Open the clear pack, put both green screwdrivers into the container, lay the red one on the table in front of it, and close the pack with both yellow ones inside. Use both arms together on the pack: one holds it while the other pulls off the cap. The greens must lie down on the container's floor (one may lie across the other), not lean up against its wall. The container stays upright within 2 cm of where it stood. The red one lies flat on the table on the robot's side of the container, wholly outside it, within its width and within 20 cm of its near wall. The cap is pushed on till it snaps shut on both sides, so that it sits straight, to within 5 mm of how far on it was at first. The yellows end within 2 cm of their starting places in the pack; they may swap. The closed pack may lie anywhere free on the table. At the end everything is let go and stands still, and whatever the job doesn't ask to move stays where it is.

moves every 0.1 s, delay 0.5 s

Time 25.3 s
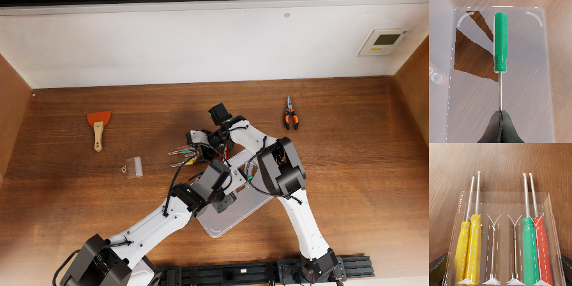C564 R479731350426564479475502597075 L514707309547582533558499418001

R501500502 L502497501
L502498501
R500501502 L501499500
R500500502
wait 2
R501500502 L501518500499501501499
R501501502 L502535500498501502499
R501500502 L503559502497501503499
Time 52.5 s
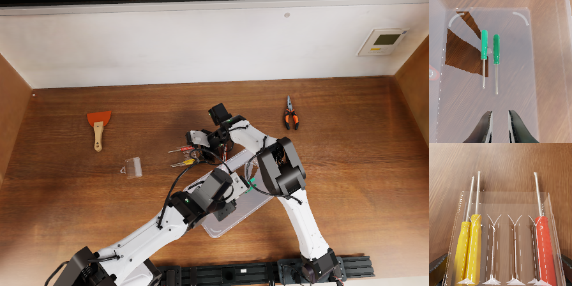C564 R479732350426564480475502597075 L514703302547582533557500418013

L501484506503500497500
L502486505503500497500
L502491502
L501496501
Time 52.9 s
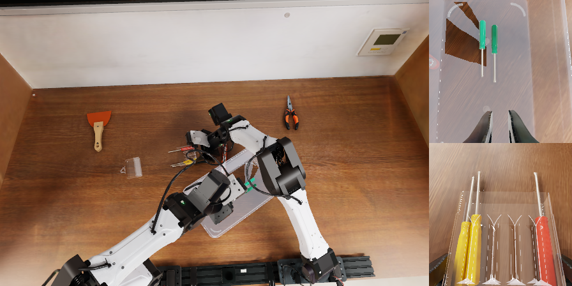C564 R479732350426564480475502597075 L512702300546583531557499418013

hold
hold
hold
L499501502499508499500
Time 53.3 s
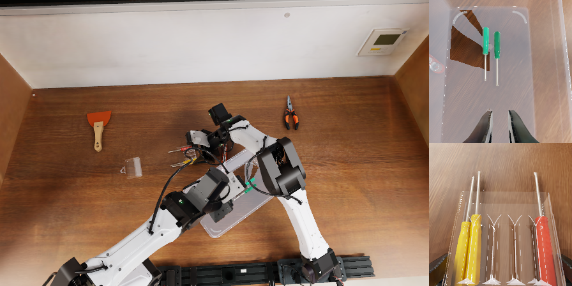C564 R479732350426564480475502597075 L512699301547582533558500418013

L499502503499516498500
L488502516500519498500
L480502526502520498500
L468502540503519498500
L462501546504519498500
L459502550505520498500
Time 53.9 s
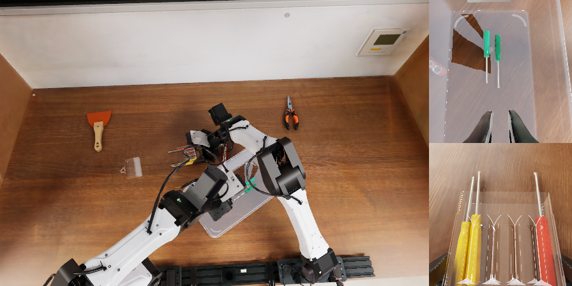C564 R479732350426564480475502597075 L512698303549581532556499417013

L459502550505520498500
L459503550505520497500
L459505550505519497500
L458515547502517498500
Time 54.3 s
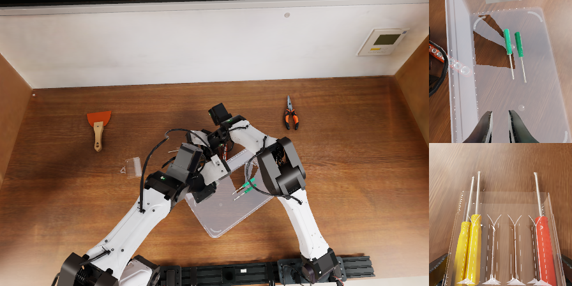C564 R479732350426564480475502597075 L500697315554580527547499412013

L458525544500515499500
L464543538500511499500
L470556533500508499500
L482567518497506499500
